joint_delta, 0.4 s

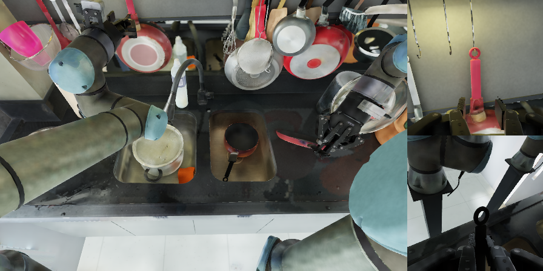R joints 57 -84 99 -63 -82 -9, 360 -333 399, -48 48 -74, 49 84 23, 16. L joints 66 -79 112 -205 -70 183, 706 235 594, 99 -7 -15, -9 -99 -9, 43. Camera 73 3 922, 55 -1 -83, -2 -100 0

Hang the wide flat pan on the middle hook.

R500523462548540551484 L500500500500500500499
